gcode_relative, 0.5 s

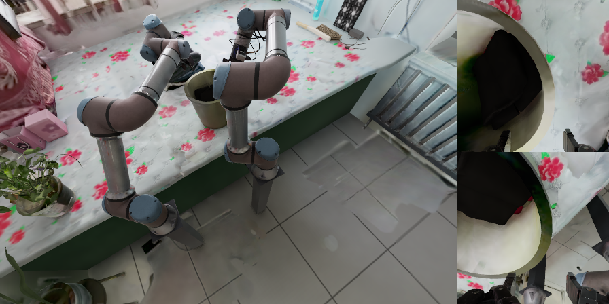R 400 -316 345, -27 56 -79, -82 -57 -12, 62. L 644 -169 339, 5 -37 -93, 81 56 -18, 64. Camera -400 35 1016, 51 -18 -84, -45 -89 -8

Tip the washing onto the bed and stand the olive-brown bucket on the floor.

T1 G91 G1 X1.1 Y-0.6 Z-50.3 A0.0 B0.0 C0.0 S61.7
T2 G91 G1 X1.0 Y0.0 Z-49.9 A0.0 B0.0 C0.0 S61.7
